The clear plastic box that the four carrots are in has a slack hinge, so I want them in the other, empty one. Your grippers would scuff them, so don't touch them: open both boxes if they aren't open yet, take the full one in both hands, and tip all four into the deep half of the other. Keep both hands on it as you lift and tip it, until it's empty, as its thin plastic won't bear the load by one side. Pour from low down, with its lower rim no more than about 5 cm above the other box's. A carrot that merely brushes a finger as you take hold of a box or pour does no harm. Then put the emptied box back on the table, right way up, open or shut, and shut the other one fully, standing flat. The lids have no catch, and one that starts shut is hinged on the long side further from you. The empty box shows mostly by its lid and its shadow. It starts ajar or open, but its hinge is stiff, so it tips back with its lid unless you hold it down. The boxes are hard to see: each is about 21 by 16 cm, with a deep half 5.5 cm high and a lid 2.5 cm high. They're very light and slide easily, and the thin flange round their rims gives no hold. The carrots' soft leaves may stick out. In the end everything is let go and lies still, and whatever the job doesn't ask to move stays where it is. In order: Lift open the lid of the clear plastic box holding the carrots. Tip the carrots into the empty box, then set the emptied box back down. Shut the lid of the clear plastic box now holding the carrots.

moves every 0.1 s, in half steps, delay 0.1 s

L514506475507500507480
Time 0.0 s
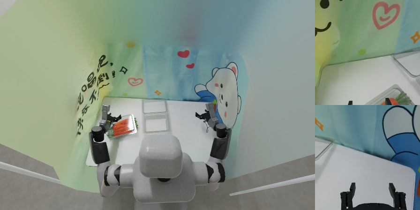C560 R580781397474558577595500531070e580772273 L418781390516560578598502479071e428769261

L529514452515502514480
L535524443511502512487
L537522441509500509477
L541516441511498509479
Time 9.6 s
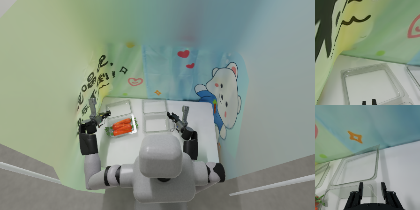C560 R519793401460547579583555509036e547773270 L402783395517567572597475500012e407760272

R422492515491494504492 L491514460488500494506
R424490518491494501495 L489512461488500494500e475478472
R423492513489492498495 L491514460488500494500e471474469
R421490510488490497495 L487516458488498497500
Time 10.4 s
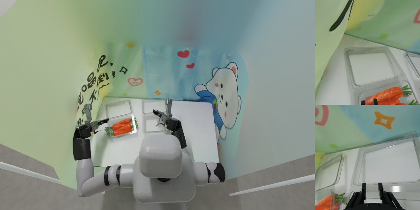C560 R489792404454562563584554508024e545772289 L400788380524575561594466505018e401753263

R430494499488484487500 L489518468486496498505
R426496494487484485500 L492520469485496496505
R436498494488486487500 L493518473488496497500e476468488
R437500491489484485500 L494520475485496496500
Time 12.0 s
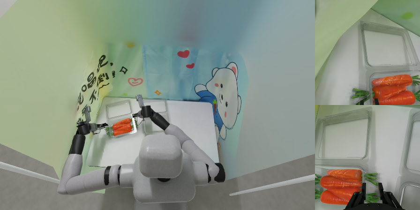C560 R453797392461588526591533524024e542752327 L398797373525587543590463524022e386733265

R494502502501496494500 L496508495
R494502499499496496500 L499510496496500501500
R491504494498496497500 L500504500497500500500e487466512
R490500497 Le484458512
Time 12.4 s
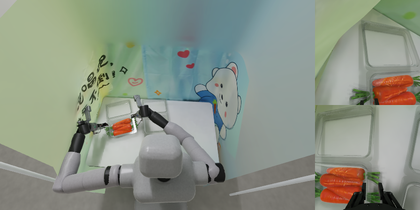C560 R452798391463590524591531526024e542748331 L399798373525588541589463525022e384727267

R496500501e506480518 L496502498
Re505486514
R507500507
R504500505
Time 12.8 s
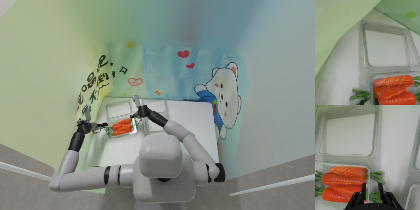C560 R451798391463590524591530527024e542745333 L398798373524588540590464525022e382724268

hold
hold
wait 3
R494514502 L502514506
R490528503 L505526511
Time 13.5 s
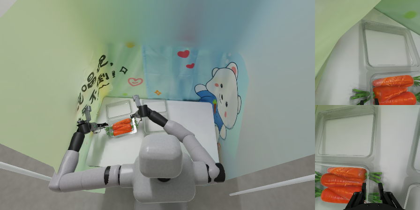C560 R451799392463590524591530527024e542745333 L398799373524588540590464525022e382724269

R488530501499502498500 L510530510
R490524503e497474517 L510524510e502504516
R496512505 L506514505e496490515
R500510507 L501510504
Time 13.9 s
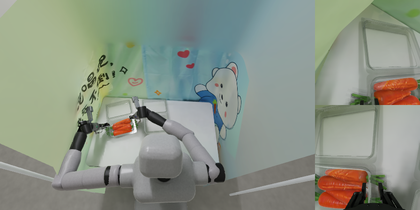C560 R449804392464590523592530526024e541742335 L399804375524588540590464525022e383727270

R496510505 L502510506
R496512505 L506512505
R495510506 L508514504
R496510505 L505514504e499498513
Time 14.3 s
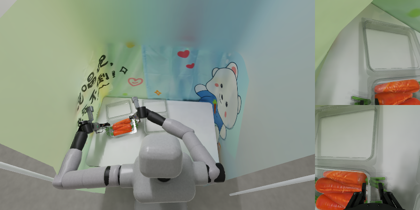C560 R447806392463590523592531525024e541739337 L400805376524588541590464525022e383727272

R499508508 L505512504e498494511
R498504504502500499476 L501506502498502501478
R503500508503500498476 L501500502500502500478
R500498503502500499487 L502500499500502500487
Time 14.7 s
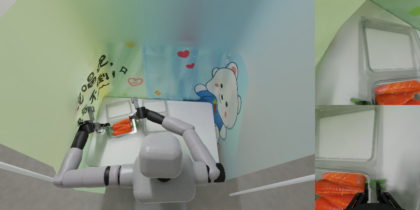C560 R447807393464590524592530526008e541734339 L400807377524588540590464525008e383727273

R497498500500500500493 L504500499499500498492
R497498500500500500493 L504500499499500498492
R497498500500500500493 L504500499500500500492
L504502499
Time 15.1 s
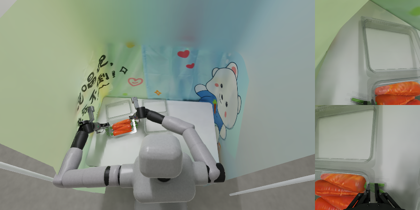C560 R447807393464590524592530526008e541733340 L400807377524589540590464525008e383727273

Re500506497
Re499508496
Re499510496
Re499510496
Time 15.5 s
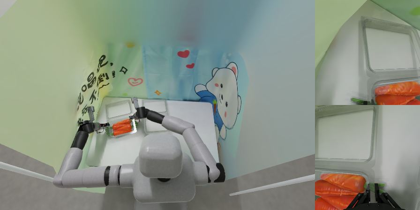C560 R448807393464590524592529526008e541732340 L400807377524589540590464525008e383726273

R497478500504500502493 L503480500504500499492
R497456500510500503493 L503458500508500501492
R501442502514500505493 L505444504512502503492
R506440505514500505493 L510442507515504504492
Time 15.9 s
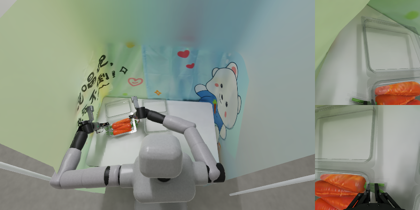C560 R448801394464588530592529527008e545731342 L400800377523587545590464523008e381720271

R516436508516500505493 L519440513518504504492
R524432512519502506493 L526436518519504506492
R529430513522502506493 L532434521519506506492
R532430514523504508493 L535434521522508506492
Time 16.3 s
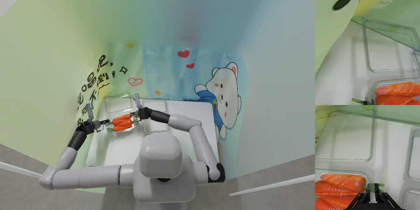C560 R452788397461582542591529529008e553730344 L404787382520581556593466516008e379711269

R520458508514502505493e534504500 L524464510514504502492e509558469
R507486500 L513490501e505530486
L504500499
L504500499
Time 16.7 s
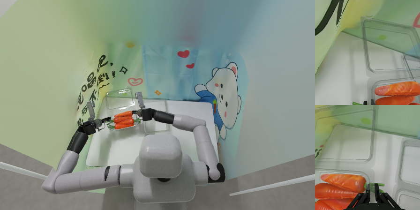C560 R455782398460579547591529530008e558730344 L407783383520577560593466513008e380715266

L503500498
hold
hold
hold
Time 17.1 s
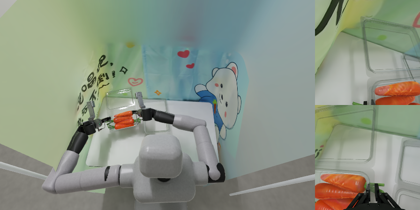C560 R455782398460579547591529530008e561730344 L407783383520577560593466513008e380716266

hold
R528492502508504501493 L530494508508506501492
R557484503518508504493 L557486518517510503492
R572484500521510505493 L573486519521512502492
R548494498512506503493 L550492511513508501492
R548494498514506502493 L550492508513508501492
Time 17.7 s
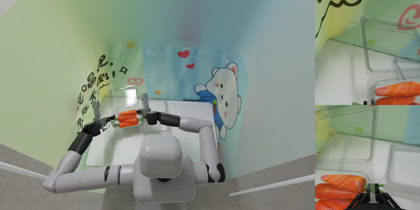C560 R466779398461572558592528528008e571732342 L417780386522571567594467503008e381717266

R560486501520508503493 L561486516520508503492
R575486498521510502493 L576486517521510502492e513546501
R548494498513506501493 L551492510513508501492e510536500
R548494498513506501493 L550490511514508499492
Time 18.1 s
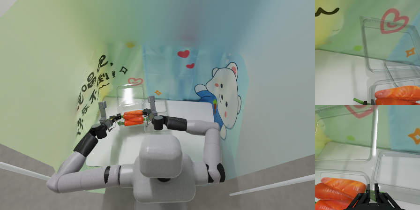C560 R477777398463563569593526526008e581733339 L428778389524563574595470494008e382723267

R560488498518508502493 L562486517520510500492
R574488496521510502493 L576488517522510499492
R574492501521512502493e554516466 L577488521523512498492
R572494505523512501493e550518464 L576490527523512498492
